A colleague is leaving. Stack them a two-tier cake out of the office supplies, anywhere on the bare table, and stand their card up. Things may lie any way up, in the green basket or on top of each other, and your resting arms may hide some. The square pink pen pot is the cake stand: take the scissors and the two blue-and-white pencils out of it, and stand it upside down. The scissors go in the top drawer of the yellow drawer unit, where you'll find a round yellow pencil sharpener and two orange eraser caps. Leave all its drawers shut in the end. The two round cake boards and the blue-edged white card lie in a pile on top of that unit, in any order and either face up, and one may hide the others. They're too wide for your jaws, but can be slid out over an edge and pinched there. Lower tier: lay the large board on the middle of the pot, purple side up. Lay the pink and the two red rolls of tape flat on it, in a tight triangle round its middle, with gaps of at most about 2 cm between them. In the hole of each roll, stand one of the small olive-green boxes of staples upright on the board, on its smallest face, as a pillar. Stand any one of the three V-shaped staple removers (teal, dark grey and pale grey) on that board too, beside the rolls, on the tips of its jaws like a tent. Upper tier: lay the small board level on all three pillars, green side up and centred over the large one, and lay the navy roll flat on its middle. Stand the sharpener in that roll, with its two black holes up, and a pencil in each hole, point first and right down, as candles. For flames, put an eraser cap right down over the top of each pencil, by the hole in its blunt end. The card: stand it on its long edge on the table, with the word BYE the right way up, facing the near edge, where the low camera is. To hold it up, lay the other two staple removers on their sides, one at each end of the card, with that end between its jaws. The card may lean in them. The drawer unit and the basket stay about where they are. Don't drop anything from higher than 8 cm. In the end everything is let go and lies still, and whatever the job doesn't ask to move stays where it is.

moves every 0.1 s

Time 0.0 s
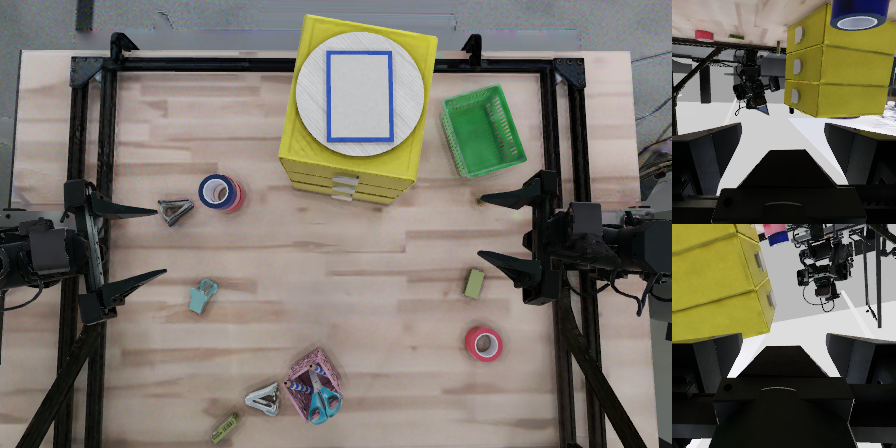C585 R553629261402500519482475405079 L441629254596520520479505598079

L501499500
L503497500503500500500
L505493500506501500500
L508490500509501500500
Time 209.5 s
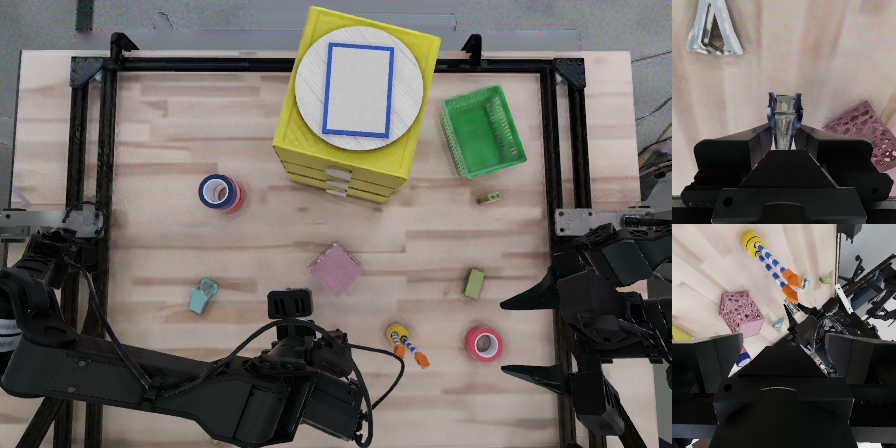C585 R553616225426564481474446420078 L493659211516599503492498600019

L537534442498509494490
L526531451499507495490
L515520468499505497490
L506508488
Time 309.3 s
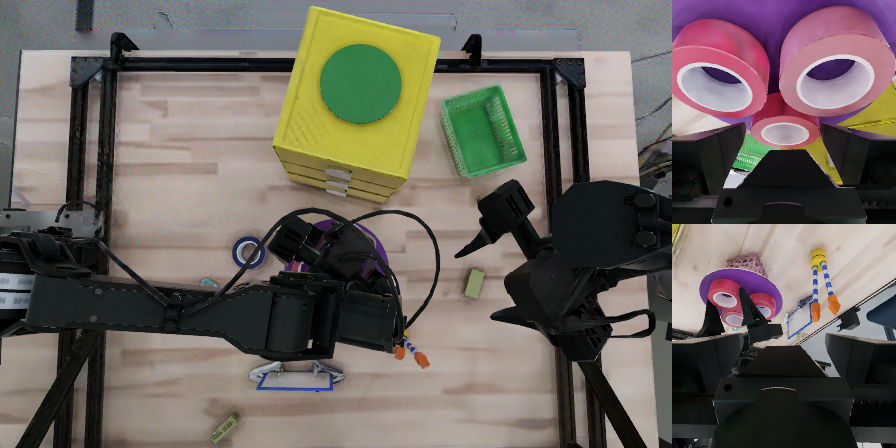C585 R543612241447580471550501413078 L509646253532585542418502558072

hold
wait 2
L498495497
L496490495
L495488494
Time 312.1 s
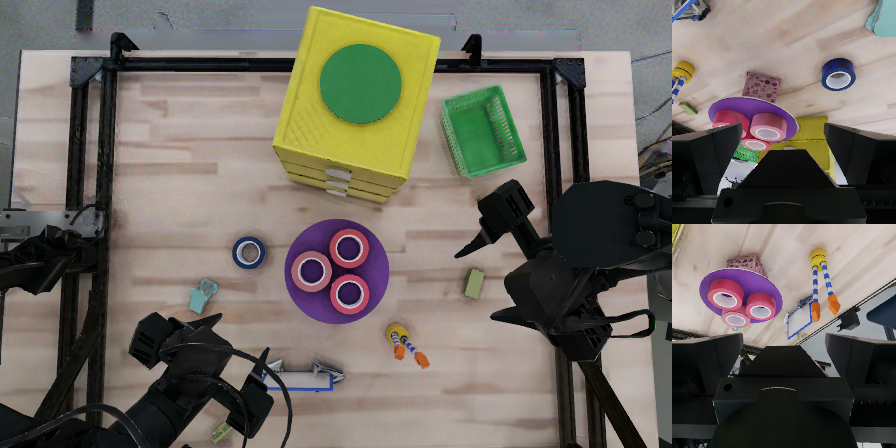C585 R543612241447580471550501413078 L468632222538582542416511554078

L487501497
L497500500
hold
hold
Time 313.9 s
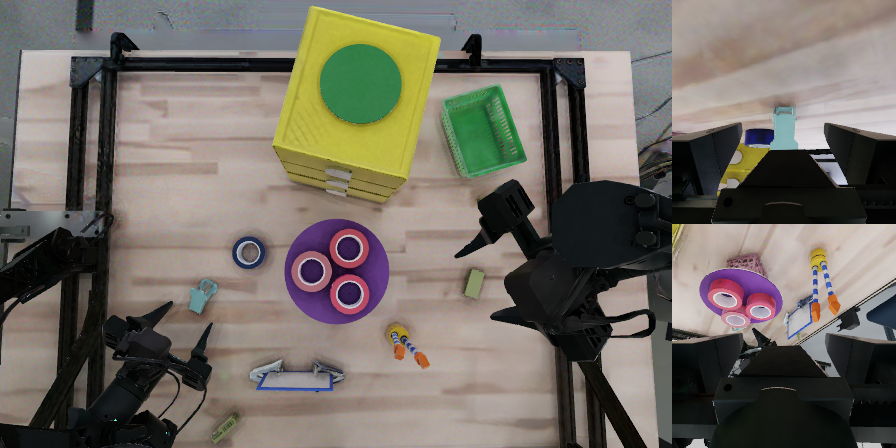C585 R543612241447580471550501413078 L438669223535566567411501545078

hold
hold
hold
L502504503500500500470
L503507506500500500470
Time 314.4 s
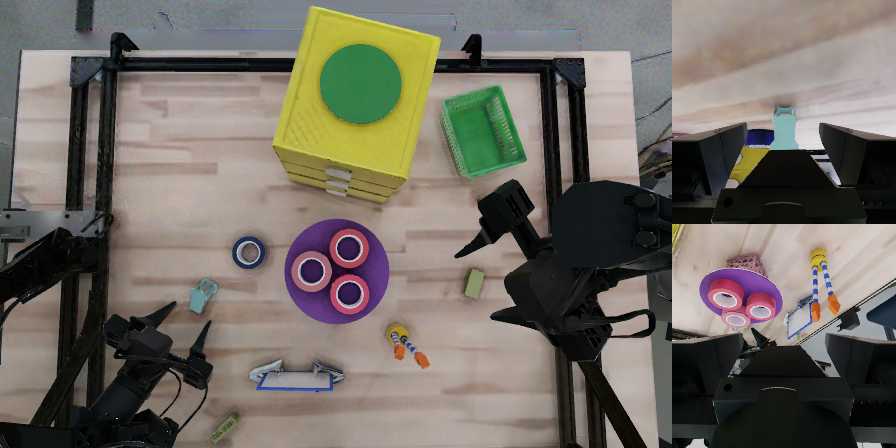C585 R543612241447580471550501413078 L438670224535566567411501545061

L504509509500500500480
L504509509
L503506505
L503505505
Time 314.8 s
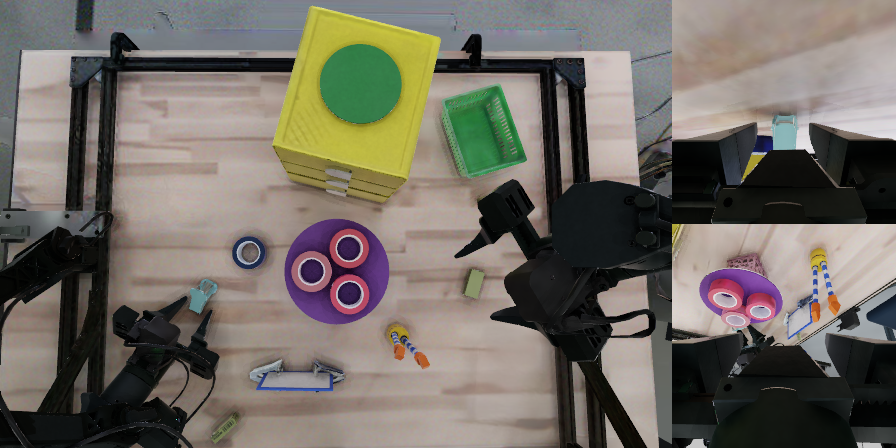C585 R543612241447580471550501413078 L439673227535566567411501545049

L503505506
L502504504
L500502502
hold
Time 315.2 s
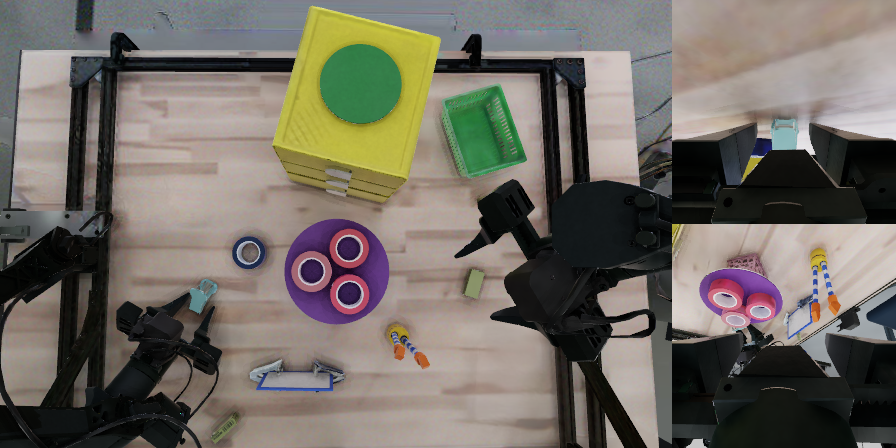C585 R543612241447580471550501413078 L440674228535566567411501546049

L500500500500500500460
L500500500500500500460
L500500500500500500471
L500500500500500500486
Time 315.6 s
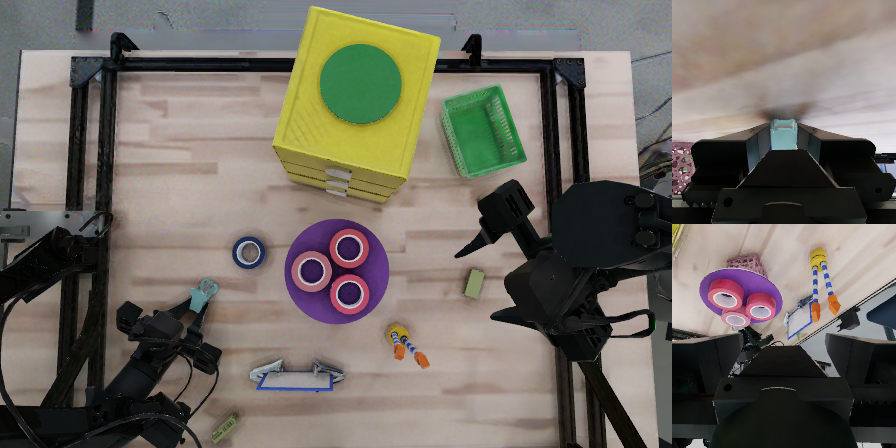C585 R543612241447580471550501413078 L440674228535566567411501546022

L500500500500500500486
L500500500500500500486
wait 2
L500494500
L500488500
L500485500
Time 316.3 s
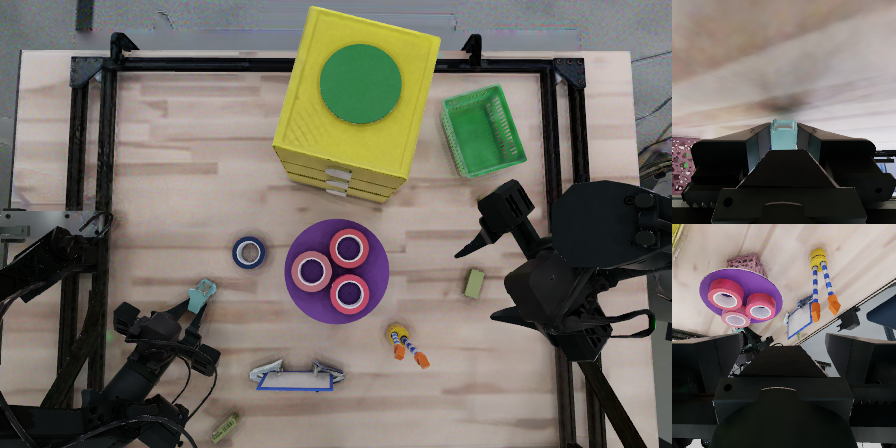C585 R543612241447580471550501413078 L440672228535566567411501546022

L500490500
L500490501
L500487500
L500487500
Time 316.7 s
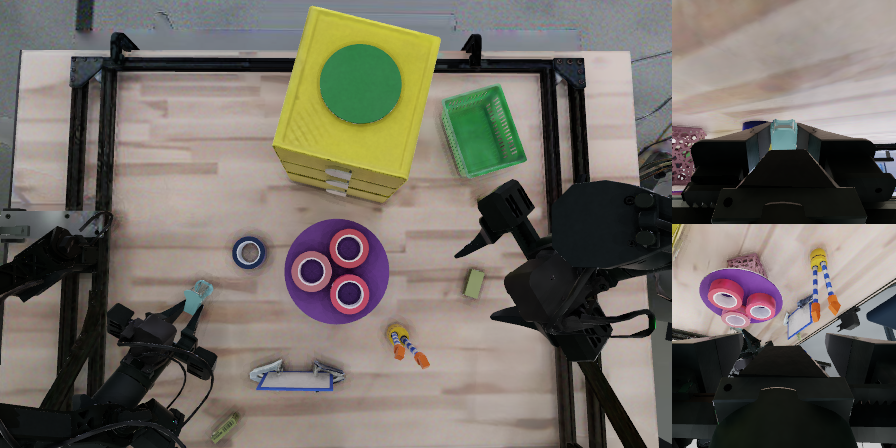C585 R543612241447580471550501413078 L440667228535566567411501546022

L500493500
L500498500
hold
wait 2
L501500500496497499490
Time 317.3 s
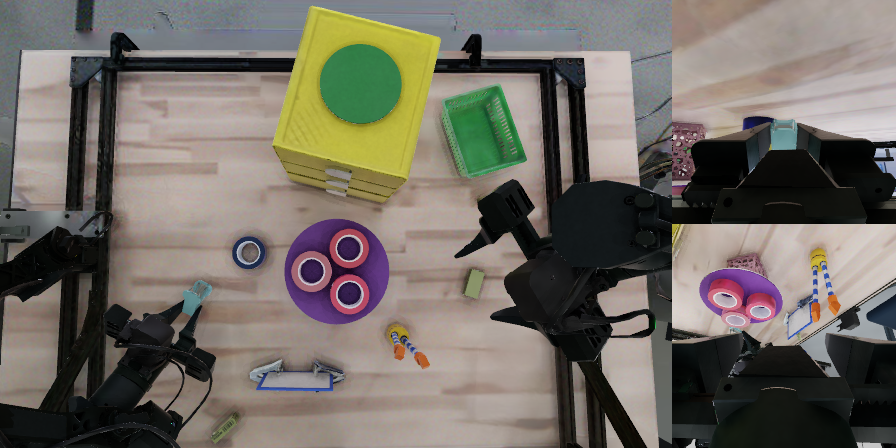C585 R543612241447580471550501413078 L440666228535566566411501545022

L503503500486488495490
L507504498473477490490
L514503494461469486490
L523496489452464483490
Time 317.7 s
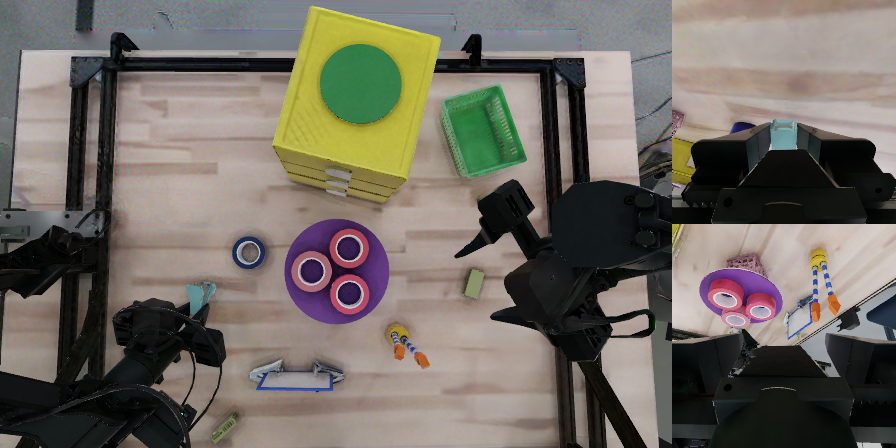C585 R543612241447580471550501413078 L444667227527584546404527508022

L533485487447462480490
L540471489446462477490
L542457494448467476490
L540448500453473476490
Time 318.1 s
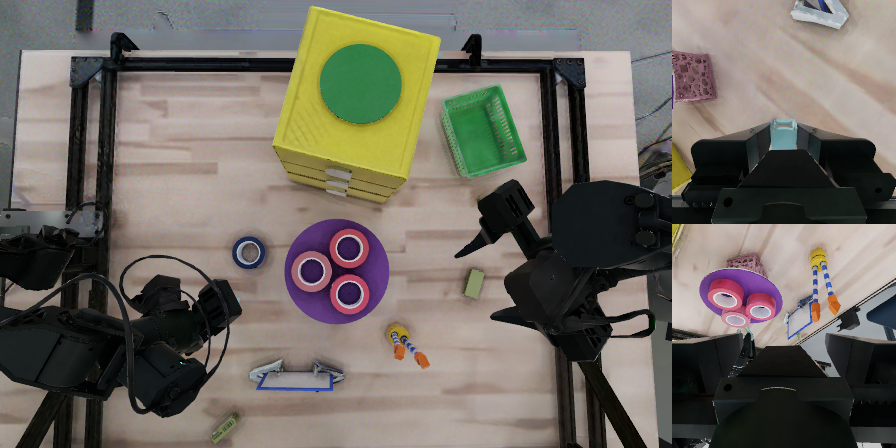C585 R543612241447580471550501413078 L460655224546589499430535438022

L533447505460480478490
L522455507471486483490
L512471505482492489490
L504488502493497496490
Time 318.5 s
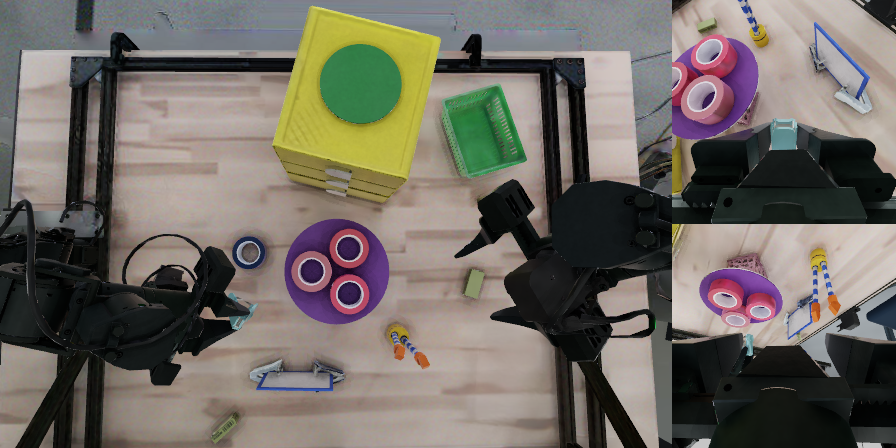C585 R543612241447580471550501413078 L468640226566573480450523417022

L501498501
hold
hold
hold
L508497498497500499490
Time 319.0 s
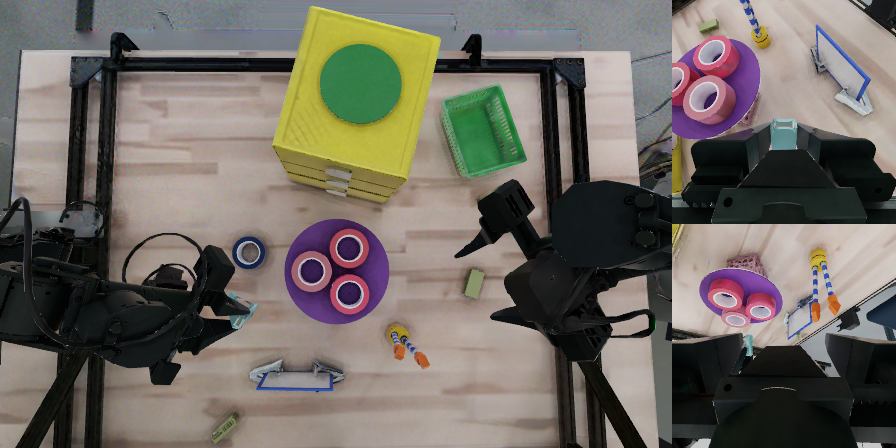C585 R543612241447580471550501413078 L468640226566572480450522416022

L529491494489500496490
L552484494480501493490
L563480499476502490490
L558482506479503490490
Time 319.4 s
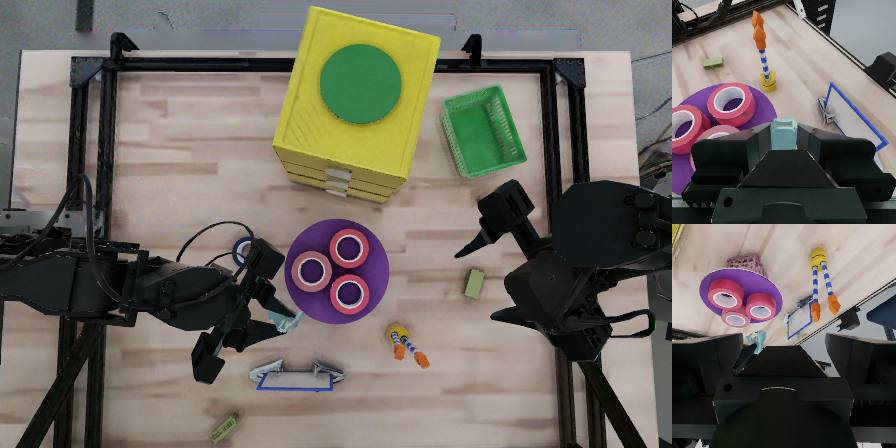C585 R543612241447580471550501413078 L488635226573557462451506413022

L538490507486502494490
L516496504494501498490
L504500501
hold
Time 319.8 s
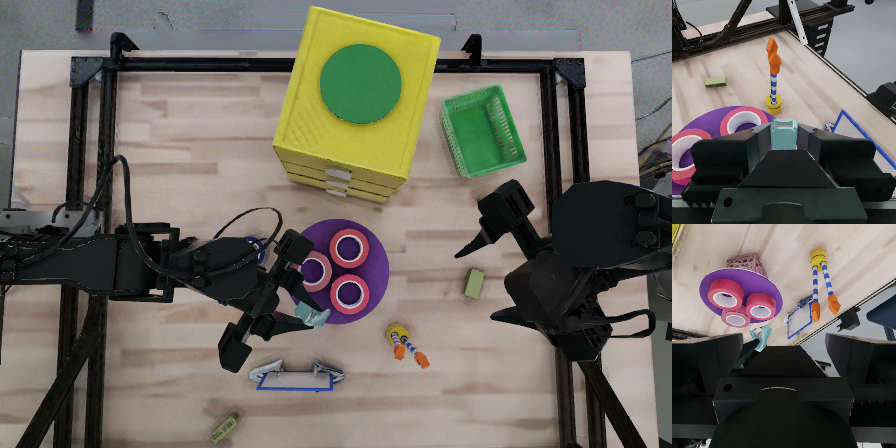C585 R543612241447580471550501413078 L495633227574551457450499413022

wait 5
L500505500
L500511499
L500512500
L500511500
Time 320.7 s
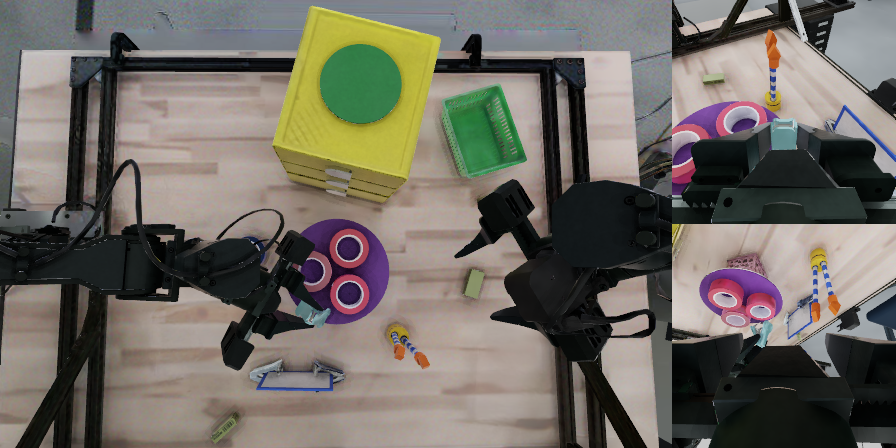C585 R543612241447580471550501413078 L495637227574551457450499414022

L500513500
L500509500
L500506501
L500505501
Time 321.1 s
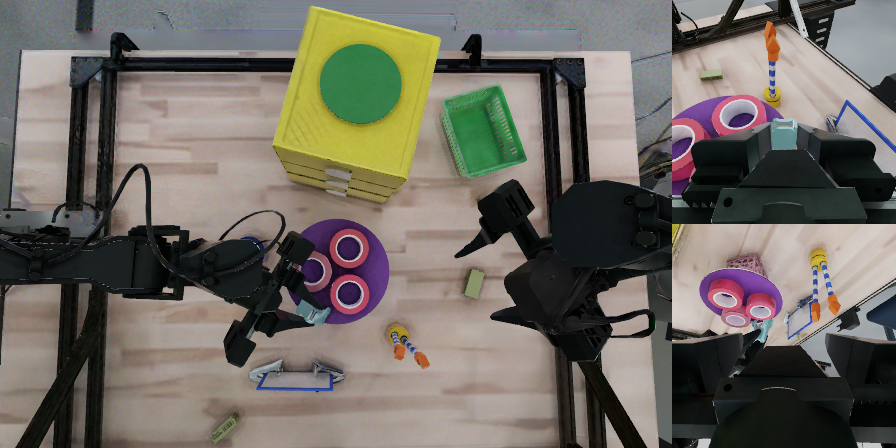C585 R543612241447580471550501413078 L495640227574551456450499414022

L500504500500500500514
L500502500500500500513
L500500500500500500510
hold
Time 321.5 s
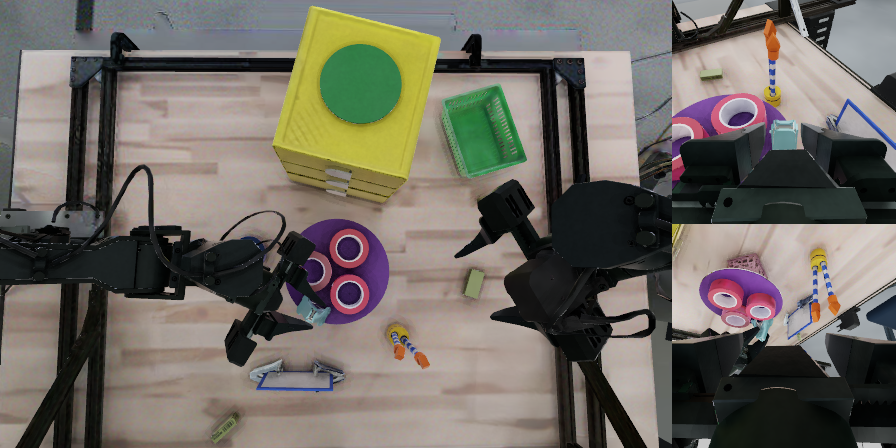C585 R543612241447580471550501413078 L495640227574551456450500414034

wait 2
L496497502
L493496504
L492496505
L494497504
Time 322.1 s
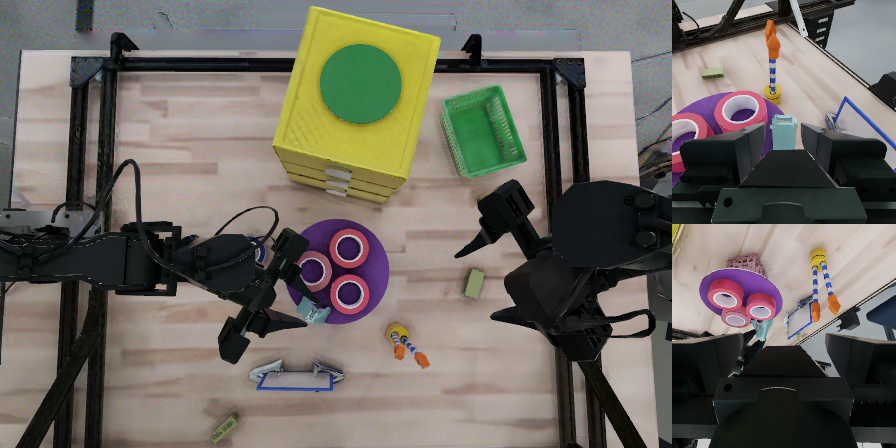C585 R543612241447580471550501413078 L493639228574551456450499414034

L493496504
L491493506
L491495506
L495492503500500500540
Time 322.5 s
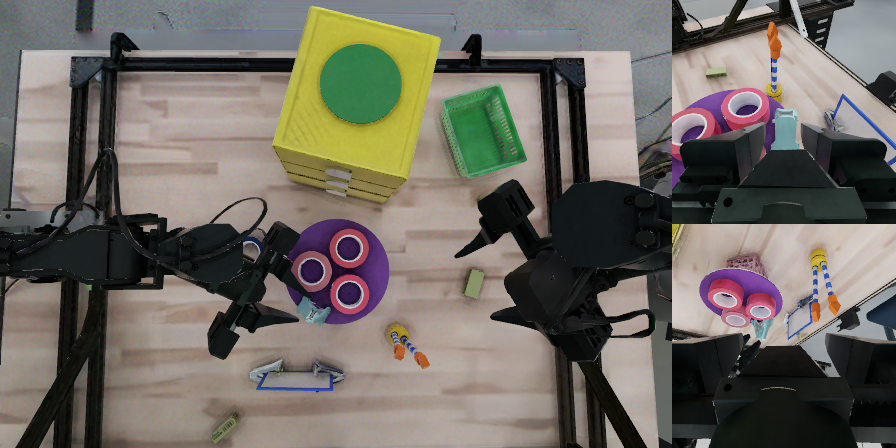C585 R543612241447580471550501413078 L490636230574551456450499414039

L498487500500500500540
L499484500500500500533
L499489501500500500514
L499496500500500500505
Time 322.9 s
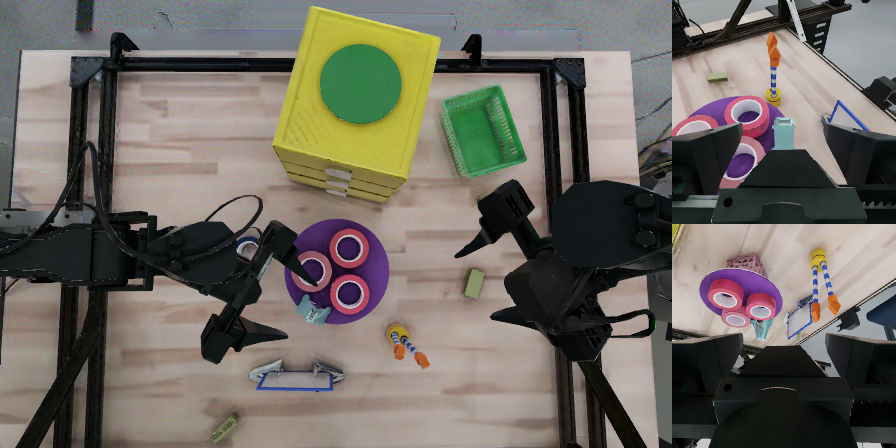C585 R543612241447580471550501413078 L490632230574551456450499414078

hold
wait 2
L502493498500501499500
L503476493500502498500
L503456486499504497500
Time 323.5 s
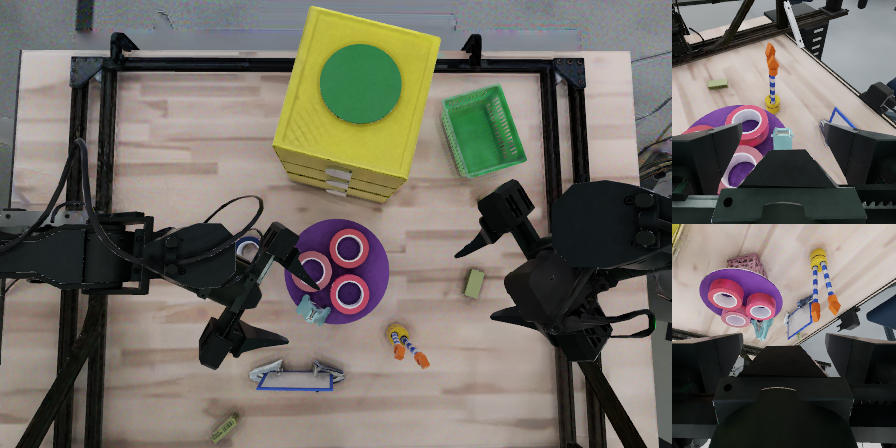C585 R543612241447580471550501413078 L491626228574550455448500415078

L500445482499505497500
L496448483499505498500
L495464489499504499500
L497485495
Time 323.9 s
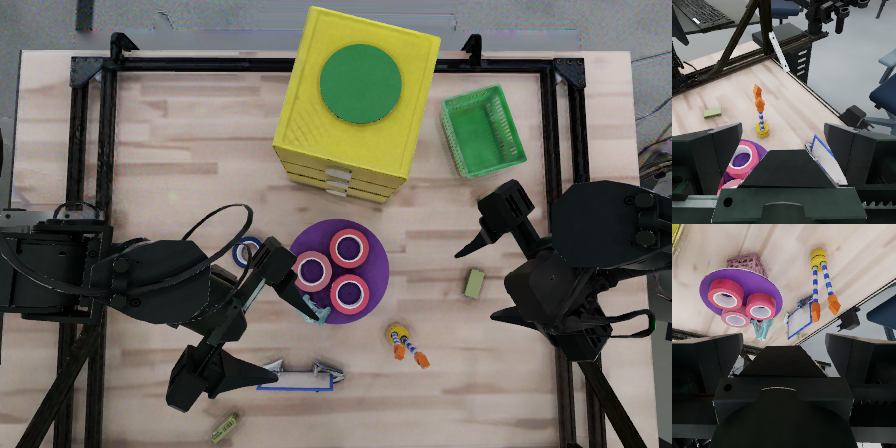C585 R543612241447580471550501413078 L490609223572547450443501418078

L500497500
hold
hold
hold
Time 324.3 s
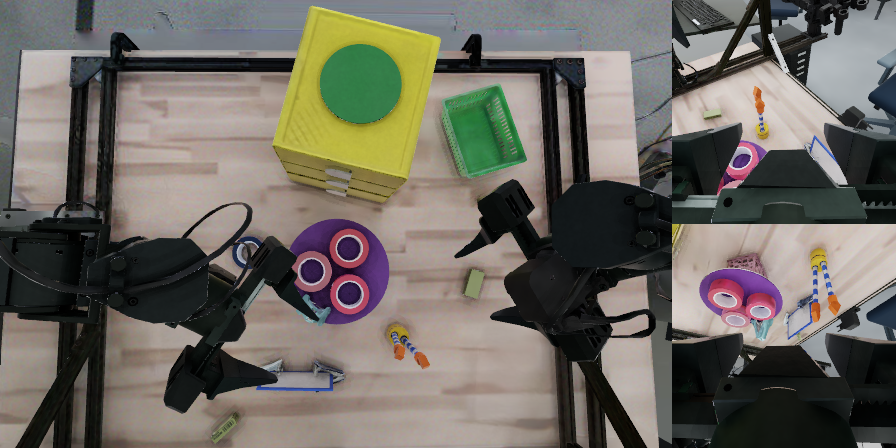C585 R543612241447580471550501413078 L490608223572547450443500418078

hold
L500504496502501500500
L501513486506504502500
L501525473513508505500
L499537461521512507500
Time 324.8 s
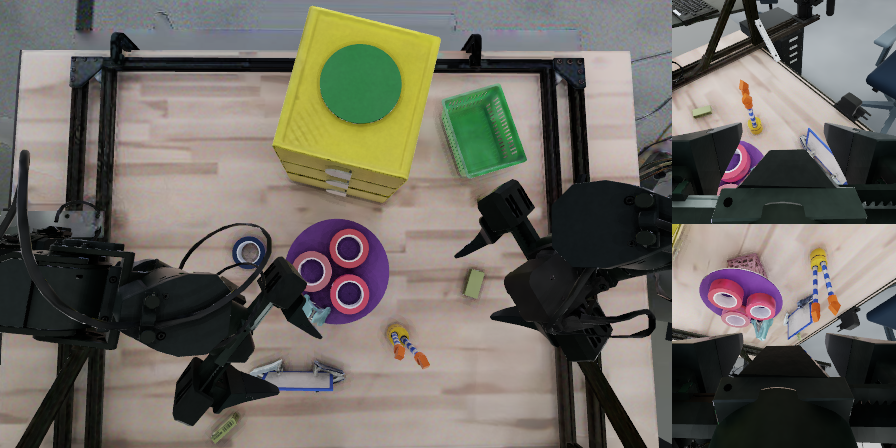C585 R543612241447580471550501413078 L490615215566556450436507424078

L493547451528517508500
L485556445533523509500
L475560441538529508500
L465561442541534506500
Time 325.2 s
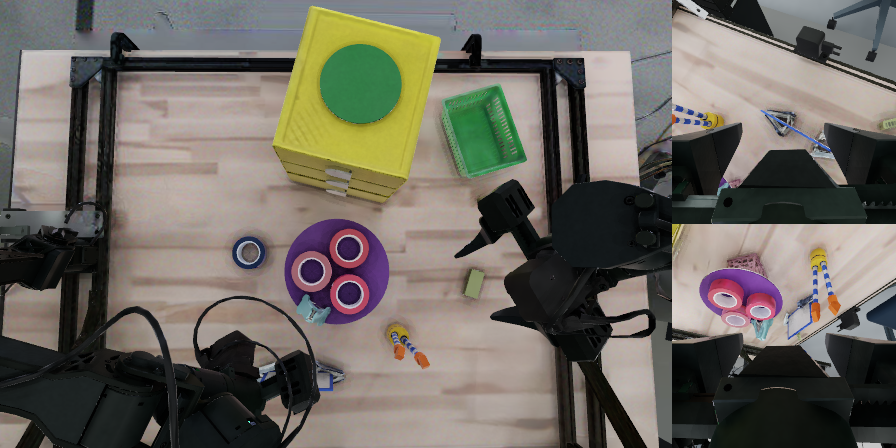C585 R543612241447580471550501413078 L483637193541584464412526460078

L456558447543539504500
L450555454544542504500
L448548462543543503500
L450540470540542501500
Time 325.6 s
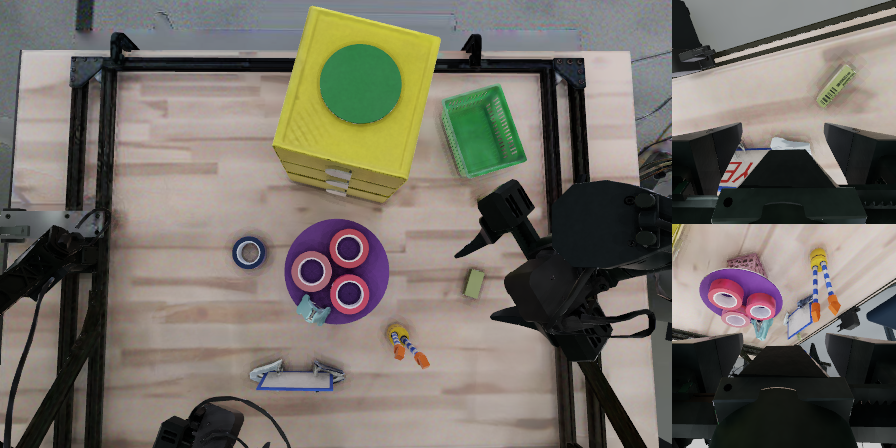C585 R543612241447580471550501413078 L463658175524597501408522532078

L455531477534539500500
L462523483529533500500
L472516489522525500500
L483508493513515500500
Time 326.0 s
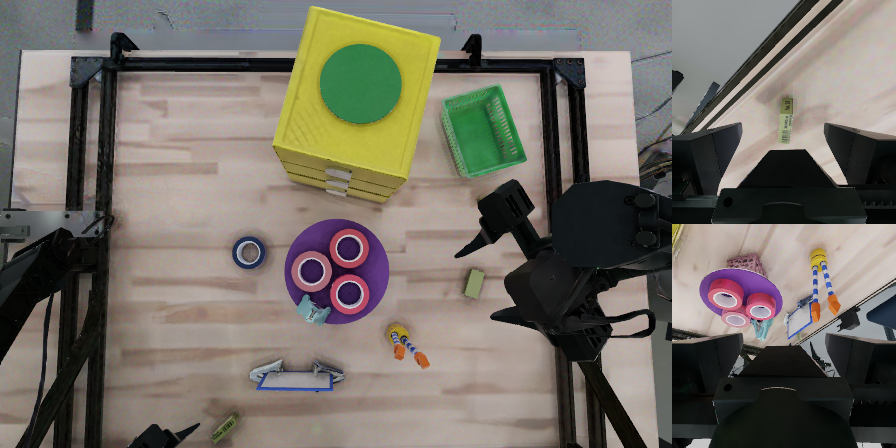C585 R543612241447580471550501413078 L449666169528593525431502572078

L494503498505506500500
hold
hold
hold
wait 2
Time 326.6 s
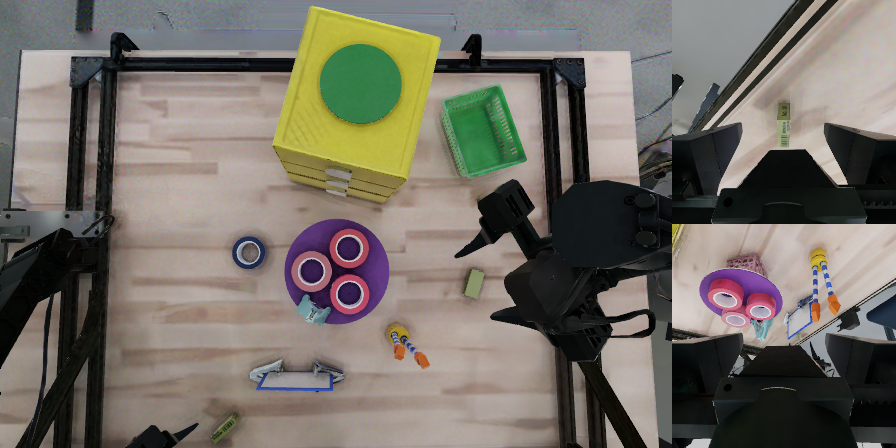C585 R543612241447580471550501413078 L449667168529592526433500574078

L501500500500500500460
L500500500500500500460
L500500499500500500469
L501500499500500500488
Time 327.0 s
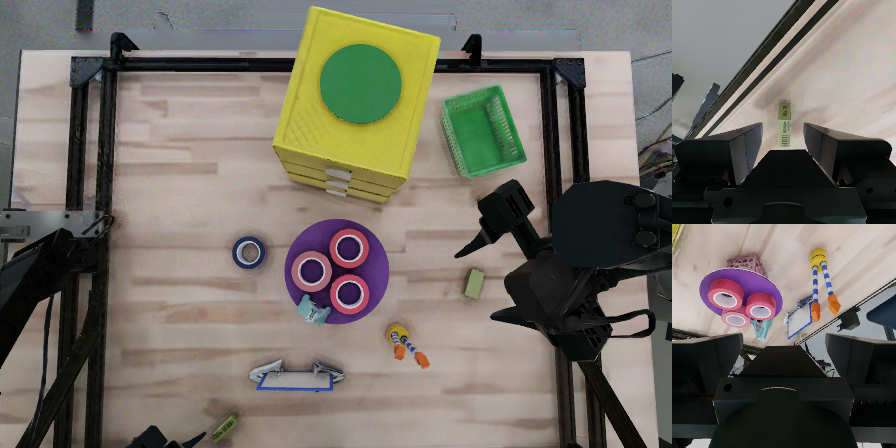C585 R543612241447580471550501413078 L449667168529592526433500574038

L500500500
hold
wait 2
L502505501
L504510502500499500500
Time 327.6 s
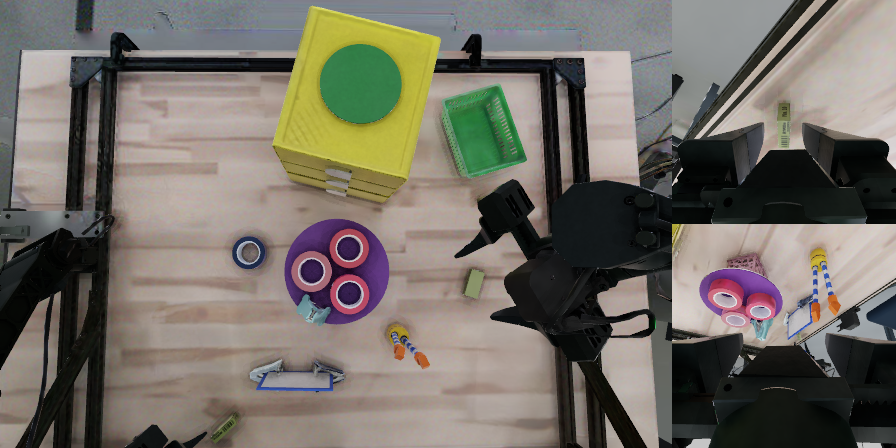C585 R543612241447580471550501413078 L449668168529592526433500574036

L505512503
L504512504
L502509503
L502508502
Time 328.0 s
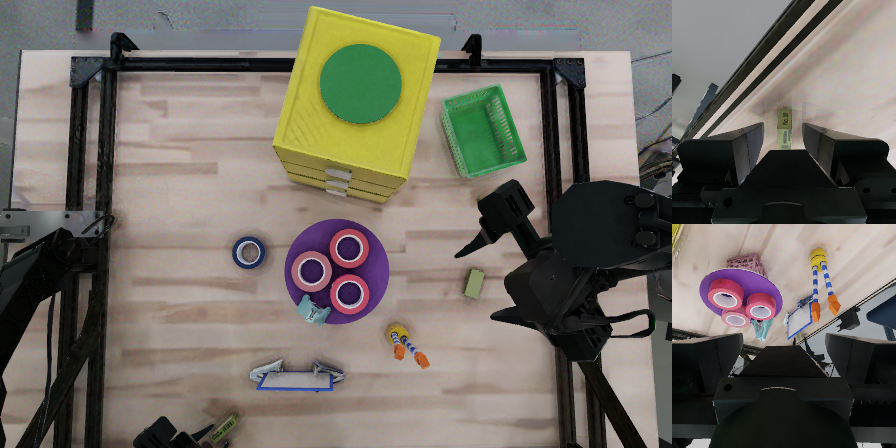C585 R543612241447580471550501413078 L450672170528592526432500573036

L503508502
L502507502
L501504501500499500464
L500501500500499500464
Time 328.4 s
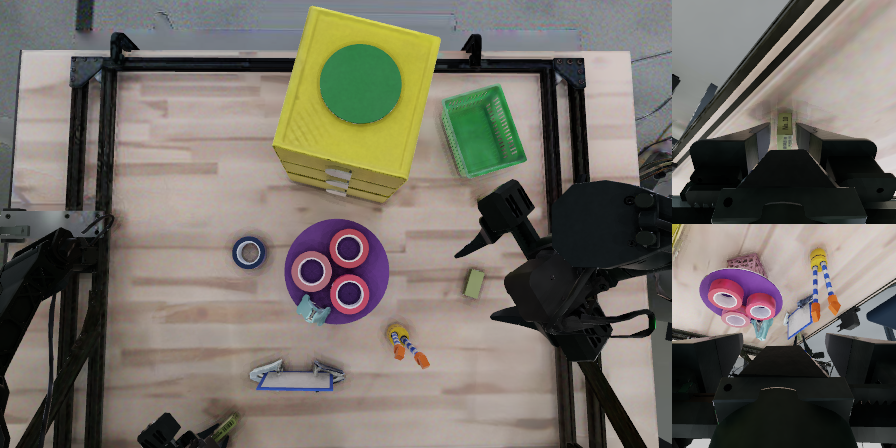C585 R543612241447580471550501413078 L451674170528592526432500573024

L500501500500500500477
L500501500500500500488
L500501500500500500488
L500500500500500500488
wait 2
L500495501
L500489501
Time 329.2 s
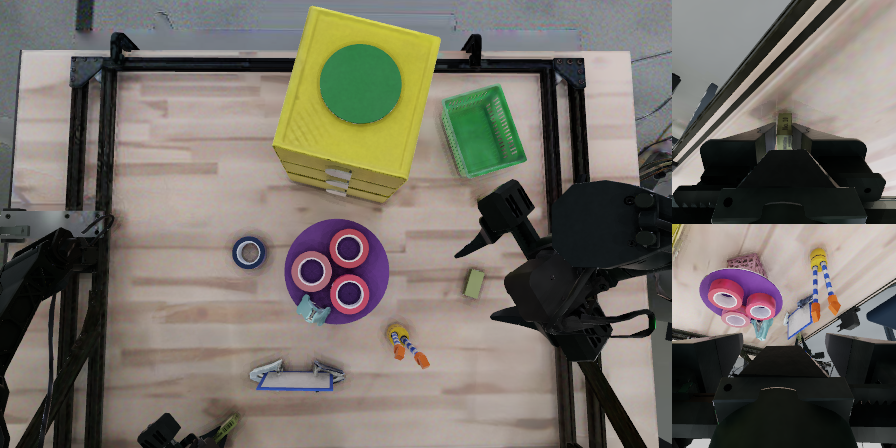C585 R543612241447580471550501413078 L451673170529592526432500573013

L500485500
L499490500
L500489500
L500486500
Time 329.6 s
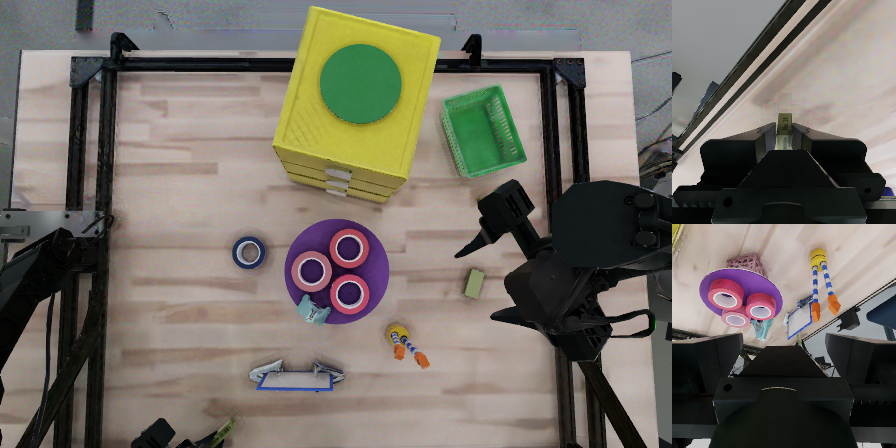C585 R543612241447580471550501413078 L451668170529592526432500573013

L501486499
L500492500
L500498500
hold
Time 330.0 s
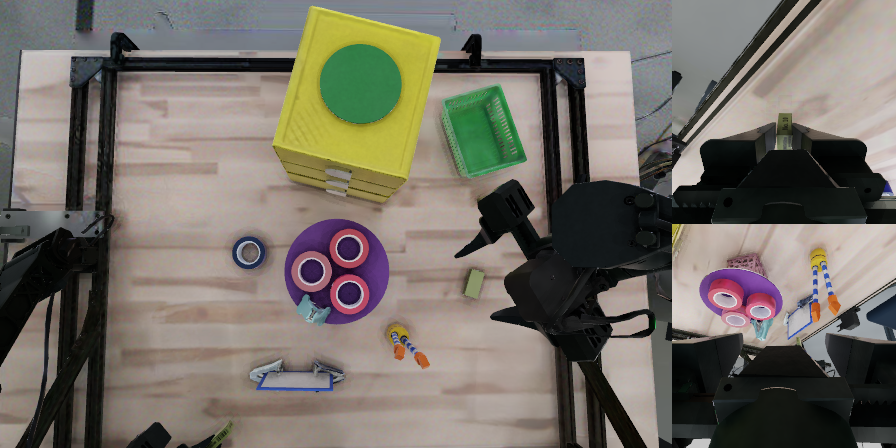C585 R543612241447580471550501413078 L451665170528592526432500573013

hold
L503498501498498500490
L511493502491492499490
L523484504481484498490
L534474506471477498490
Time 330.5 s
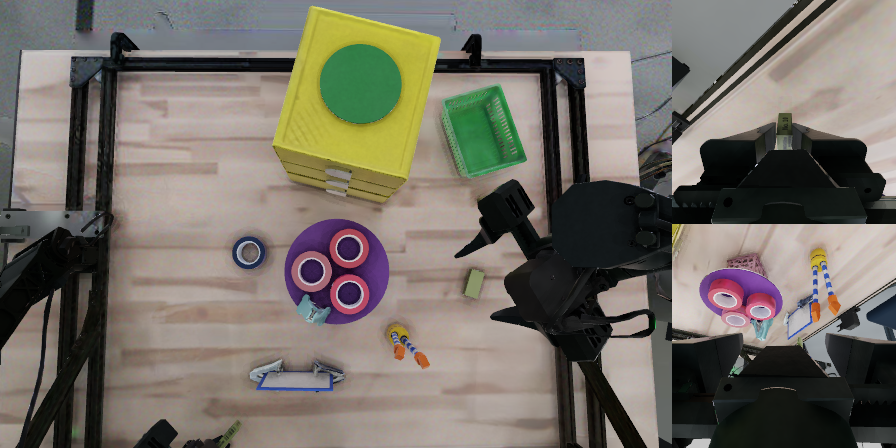C585 R543612241447580471550501413078 L457661171527595514422513561013

L543464511465473497490
L549453517460471495490
L551442526457470492490
L551431535455472490490
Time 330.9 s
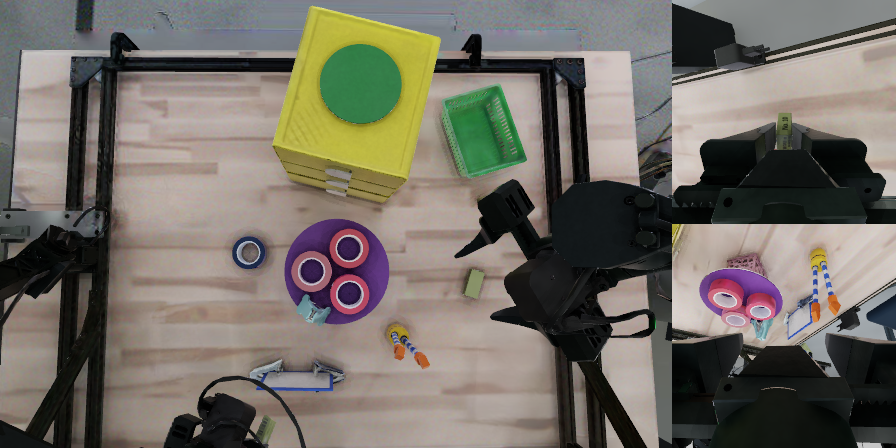C585 R543612241447580471550501413078 L477641180539589475410543509013

L544426542456475488490
L535423549459479486490
L523425550463484484490
L512432549470488484490
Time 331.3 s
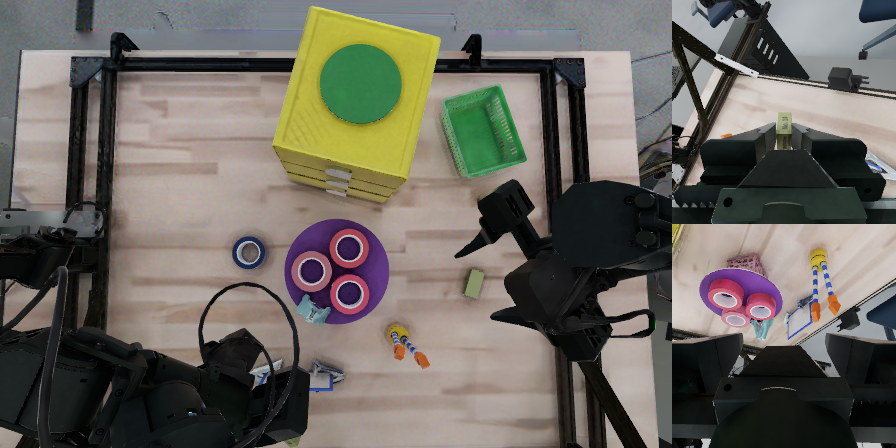C585 R543612241447580471550501413078 L490612199566556450425551458013

L503443542477491486490
L497457532483495489490
L497475519490498493490
L498491508496499497490
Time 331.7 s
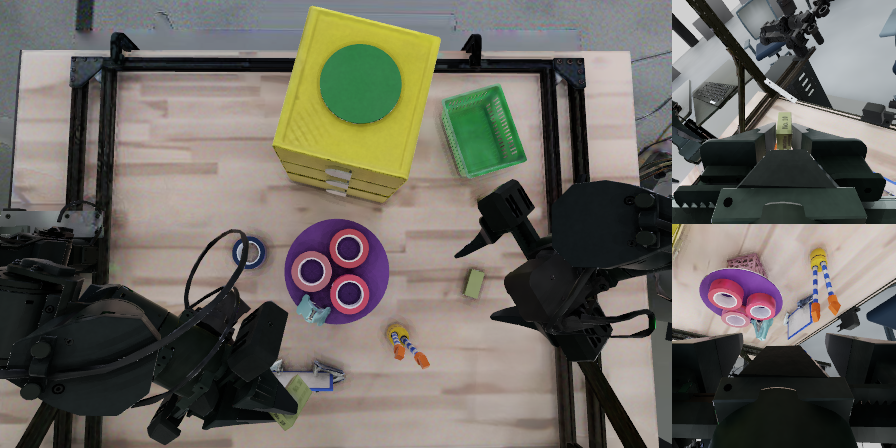C585 R543612241447580471550501413078 L490597210576535445436550442013

L499499501
hold
hold
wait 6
L506510509497498503490
